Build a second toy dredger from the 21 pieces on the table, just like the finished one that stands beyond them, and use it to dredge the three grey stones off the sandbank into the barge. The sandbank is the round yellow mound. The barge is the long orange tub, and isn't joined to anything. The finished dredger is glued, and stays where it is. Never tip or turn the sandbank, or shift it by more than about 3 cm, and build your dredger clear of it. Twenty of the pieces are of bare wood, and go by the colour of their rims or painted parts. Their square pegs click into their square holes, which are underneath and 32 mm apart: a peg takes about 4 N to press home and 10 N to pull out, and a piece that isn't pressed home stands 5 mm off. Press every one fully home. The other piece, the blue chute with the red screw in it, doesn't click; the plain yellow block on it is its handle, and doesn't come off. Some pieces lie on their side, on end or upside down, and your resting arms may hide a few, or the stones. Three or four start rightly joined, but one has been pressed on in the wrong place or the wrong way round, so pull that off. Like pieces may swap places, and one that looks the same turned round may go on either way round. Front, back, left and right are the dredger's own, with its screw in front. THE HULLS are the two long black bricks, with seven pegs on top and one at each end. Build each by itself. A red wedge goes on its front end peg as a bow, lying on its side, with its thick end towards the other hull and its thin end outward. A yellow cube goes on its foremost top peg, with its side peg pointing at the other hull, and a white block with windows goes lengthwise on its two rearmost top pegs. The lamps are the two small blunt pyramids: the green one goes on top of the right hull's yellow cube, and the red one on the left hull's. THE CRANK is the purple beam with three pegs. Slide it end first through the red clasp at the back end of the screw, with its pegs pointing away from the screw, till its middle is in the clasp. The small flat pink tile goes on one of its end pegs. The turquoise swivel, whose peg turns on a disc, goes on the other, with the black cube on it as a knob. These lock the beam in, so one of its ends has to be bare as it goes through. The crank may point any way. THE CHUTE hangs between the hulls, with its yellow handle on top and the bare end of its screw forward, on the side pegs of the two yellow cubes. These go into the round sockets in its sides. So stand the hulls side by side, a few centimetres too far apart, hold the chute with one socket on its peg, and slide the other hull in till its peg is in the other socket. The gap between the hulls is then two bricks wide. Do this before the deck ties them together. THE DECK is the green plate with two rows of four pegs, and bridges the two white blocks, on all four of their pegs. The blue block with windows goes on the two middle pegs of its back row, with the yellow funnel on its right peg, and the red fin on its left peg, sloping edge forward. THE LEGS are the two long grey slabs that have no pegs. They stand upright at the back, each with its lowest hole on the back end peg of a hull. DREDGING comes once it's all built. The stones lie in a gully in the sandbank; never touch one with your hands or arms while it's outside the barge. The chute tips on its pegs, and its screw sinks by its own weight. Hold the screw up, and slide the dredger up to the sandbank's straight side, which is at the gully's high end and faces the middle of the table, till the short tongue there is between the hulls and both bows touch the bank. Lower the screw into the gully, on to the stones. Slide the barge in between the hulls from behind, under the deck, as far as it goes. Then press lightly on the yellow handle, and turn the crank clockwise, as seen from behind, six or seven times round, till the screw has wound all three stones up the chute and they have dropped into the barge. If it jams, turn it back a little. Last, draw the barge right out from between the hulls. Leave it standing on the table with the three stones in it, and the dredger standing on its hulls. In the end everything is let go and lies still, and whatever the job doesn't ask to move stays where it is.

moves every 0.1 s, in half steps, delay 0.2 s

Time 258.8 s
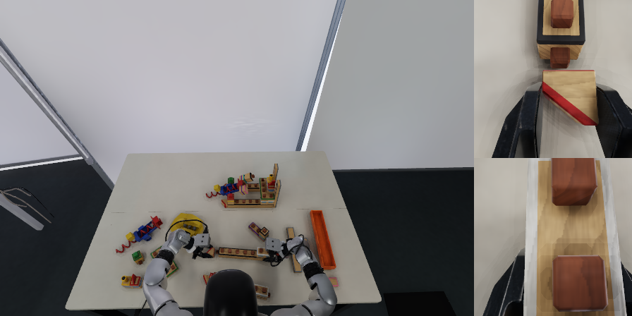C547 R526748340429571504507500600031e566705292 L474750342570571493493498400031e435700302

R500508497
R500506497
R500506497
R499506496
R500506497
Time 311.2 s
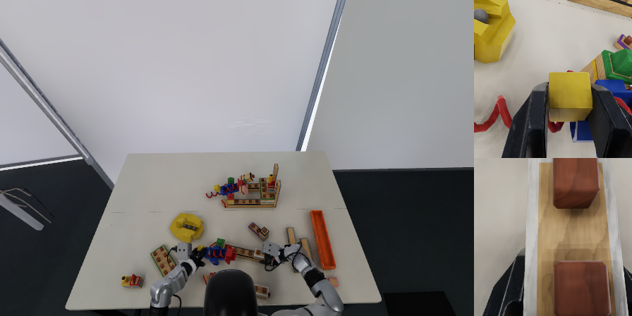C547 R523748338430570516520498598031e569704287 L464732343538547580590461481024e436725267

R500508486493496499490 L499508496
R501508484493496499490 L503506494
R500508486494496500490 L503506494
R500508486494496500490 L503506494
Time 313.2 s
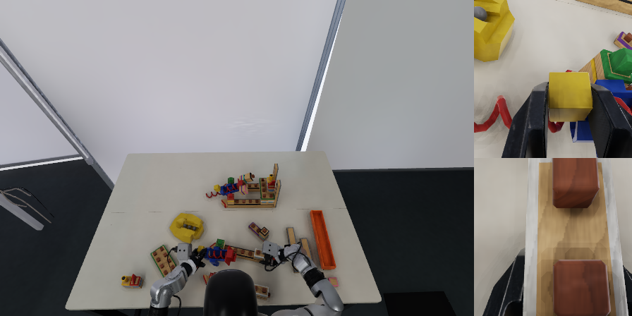C547 R523748338430570516520498598031e569704287 L464732342538547579590461480024e436725266

R500496506501502501516
R503490514506502500500
R502488513506502500500
R503488514506502500500
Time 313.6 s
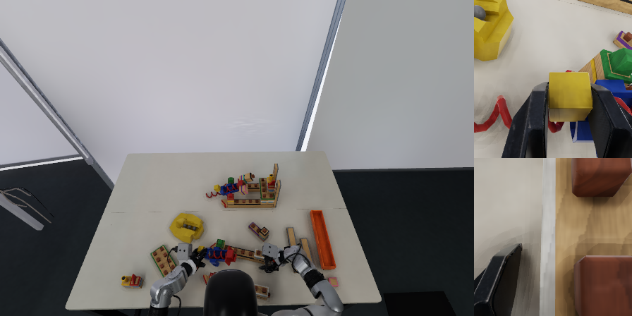C547 R523750336430571512519502598054e569705287 L464732342539547579590461480024e436725266

R502488513506502500500
R518474507
R534460500
R556444488504498490500
R566436481507494479500
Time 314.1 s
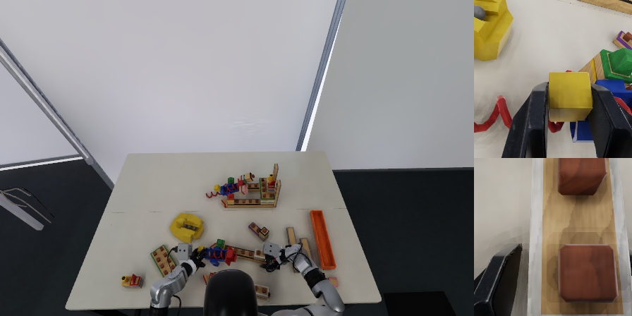C547 R526748337432572515520499598054e570702286 L465732342539547579590461479024e436725266

R552460450510476462500
R526488422510460453500
R499500387504452473500
R482496370496454496500
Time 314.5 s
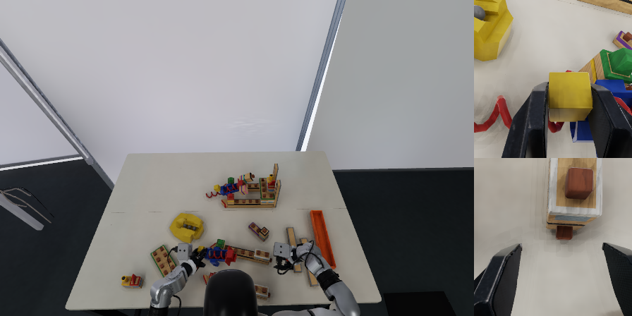C547 R537739331444582513511492599054e575690281 L465732342539547579590461479024e436725266

R462484382493478521500
R445474404493502535500
R440480441493530541500
R442490465493550541500
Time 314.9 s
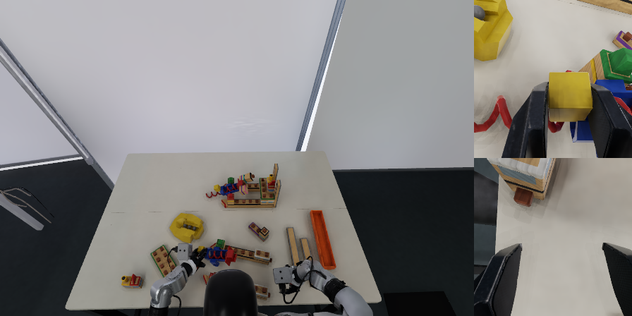C547 R536739310449586499489495599054e575674276 L465732342539547579590461479024e436725266

R452510483492552531500
R465522490489544520500
R480520495490526510500
R499516493493514501500
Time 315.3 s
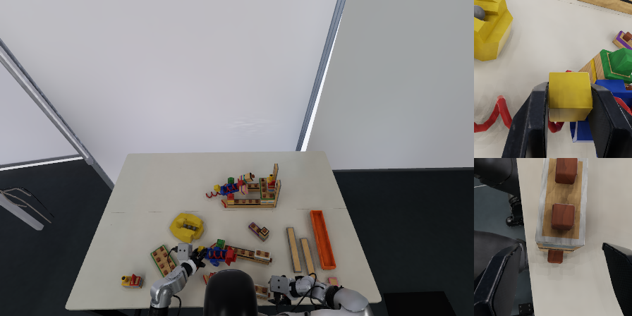C547 R527737304432573512513496599054e573668276 L465732342539547579590461479024e436725266

R506510491493506499500
R504508490494504500500
R504508490494504500500
R503506491494504500500
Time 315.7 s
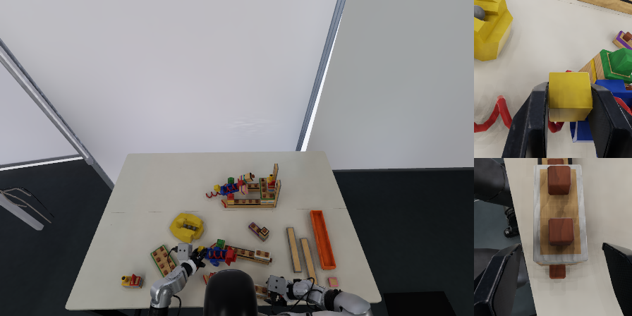C547 R525739305432571516520497598054e574671275 L465732342539547579590461479024e436725266

R501504493
R501502496
R501502496
hold
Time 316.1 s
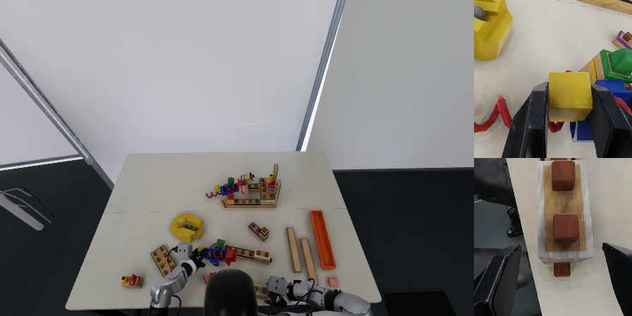C547 R525740304432572516521499598054e574671275 L465732342539547579590461479024e436725266

hold
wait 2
R487516504500496503500
R476532510501494504500
R472540514504494501500
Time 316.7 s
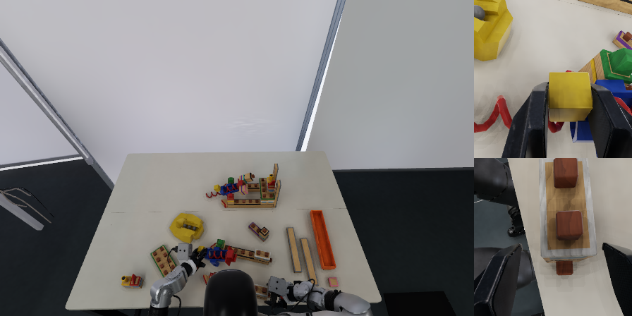C547 R525740304431571516522500597054e575673275 L465732342539547579590461479024e436725266

R479542513503496494500
R483534509501496493500
R487530504501498493500
R496518501500498494500
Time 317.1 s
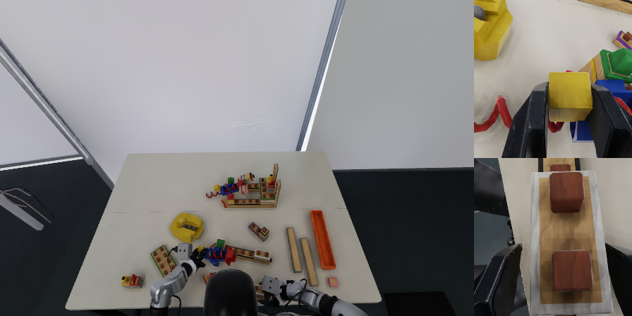C547 R519746306428568515521500598054e577686272 L465732342539547579590461479024e436725266

R500508503
R503502503503498497465
R500500503501500499465
R500500503503500500478
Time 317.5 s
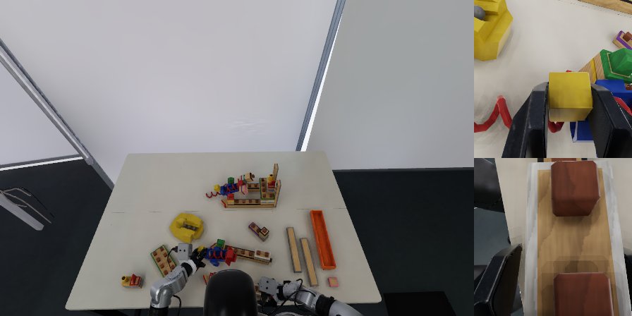C547 R518749306430570514520501598047e577690272 L465732342539547579590461479024e436725266

R499500501501498499489
R499500501501498499489
R499500501501500499489
R497494509
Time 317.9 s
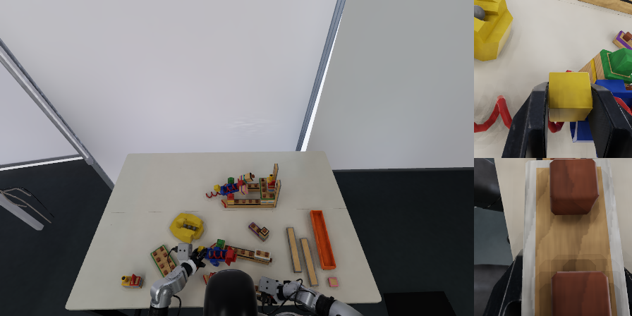C547 R518749306430570514520500598031e577690273 L465732342539547579590461479024e436725266

R496490516
R497490523
R496492524501504501490
R496494521
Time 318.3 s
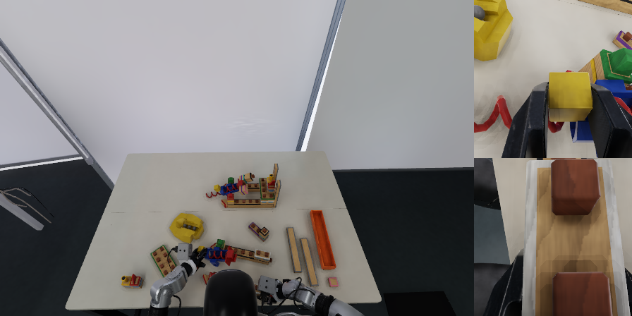C547 R518748306431571514519500598031e577690273 L465732342539547579590461479024e436725266

R495494520
R495494523
R495494520
R497498511
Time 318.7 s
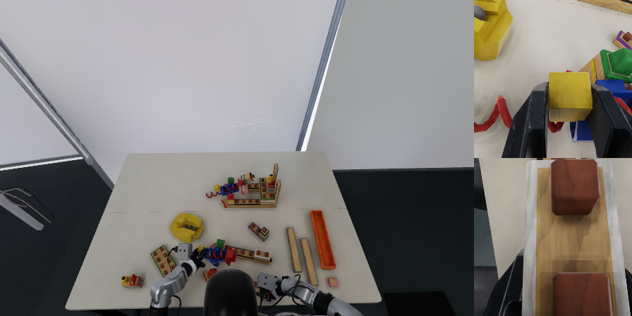C547 R517748309431571515520500598031e576692274 L465732342539547579590461479024e436725266

R497502506
R499502504
R497500503
hold
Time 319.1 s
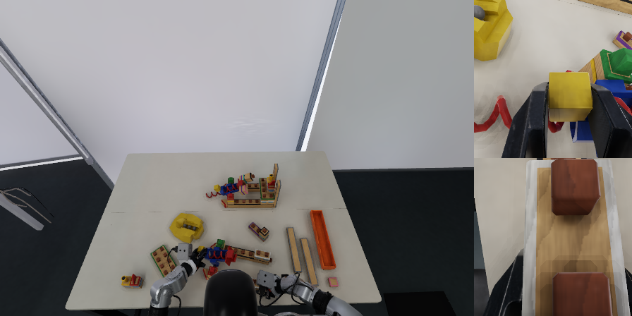C547 R517748311431571515521500598031e576693275 L465732342539547579590461479024e436725266

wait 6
R503498506
R506498511 L500502500
R507498513
R506498514501502499490
R502498513
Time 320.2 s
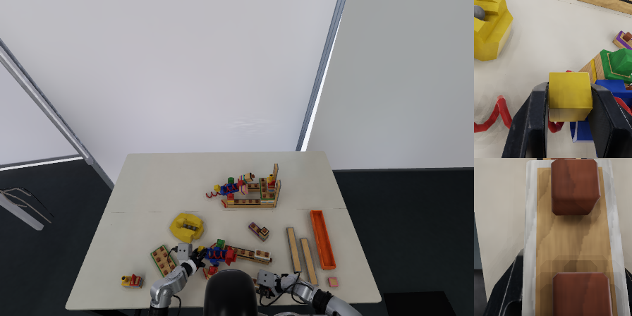C547 R517749311430570515521500598031e576694275 L465732342539547579590461479024e436725266

R500498514 L500504497
R501500510 L500502500496500501490
R506500506 L500502500493500501490
R509500503 L503500500494502500490
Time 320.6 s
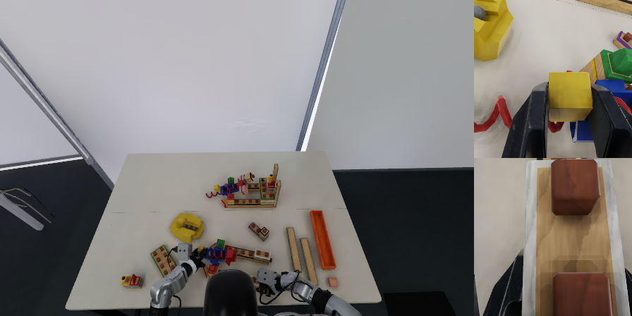C547 R517748313431571515520499598031e576694276 L464732342538547579590461480024e436725266

R511500503 L501502496
R509500506 L501502496504502499490
R506498508 L500502494508502497490
R501498510 L499500499508502500490
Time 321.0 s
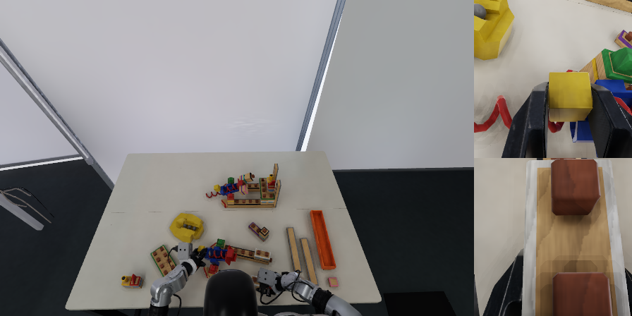C547 R517748313430570515520500598031e576694276 L465733342538548579590461480024e436725267

R499498510 L500500500501500501490
R503500511 L501498501497500503490
R506500511 L501498501493500501490
R507500513
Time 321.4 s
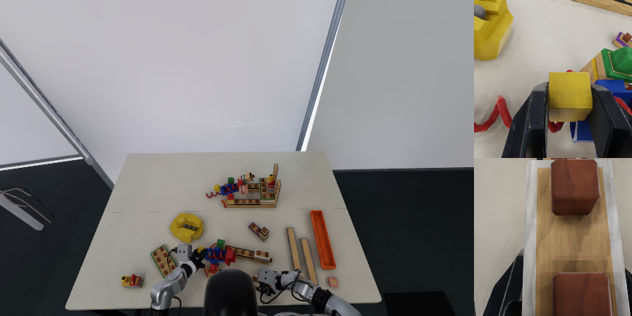C547 R517748314431571515520499598031e576694276 L464733342539546580590461479024e436725265

R507498513501504499490 L500500500499502499490
R504500510 L500498500
R503498506
R503500506
